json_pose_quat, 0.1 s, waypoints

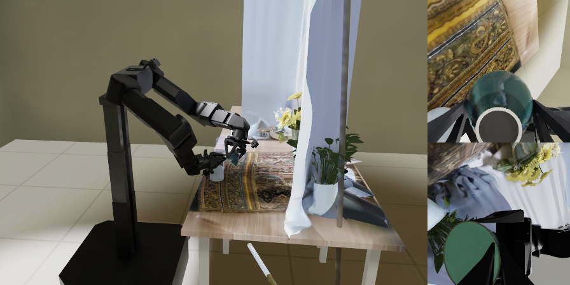R 450 -138 157, 89 44 13, -44 73 52, 6. L 479 -157 160, -26 -59 -76, -33 -69 65, 77. Camera 558 -1765 825, -9 93 -34, 100 10 0
{"right": {"position": [0.450, -0.138, 0.157], "rotation": [0.659, 0.030, 0.658, 0.363], "gripper": 0.006}, "left": {"position": [0.479, -0.157, 0.160], "rotation": [0.339, 0.916, -0.205, -0.067], "gripper": 0.077}}

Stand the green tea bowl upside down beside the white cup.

{"right": {"position": [0.450, -0.138, 0.156], "rotation": [0.659, 0.032, 0.658, 0.364], "gripper": 0.032}, "left": {"position": [0.479, -0.157, 0.161], "rotation": [0.339, 0.915, -0.210, -0.067], "gripper": 0.048}}
